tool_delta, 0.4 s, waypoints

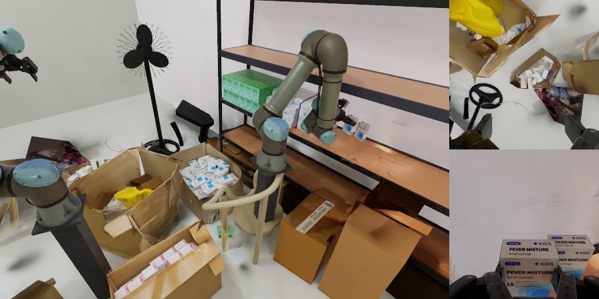R 738 642 1208, 82 50 29, 33 0 -94, 55. L -833 312 950, -14 88 46, -95 2 -32, 87. Camera 1399, 0 57 82, 100 0 0

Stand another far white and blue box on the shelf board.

R497500502500500499460
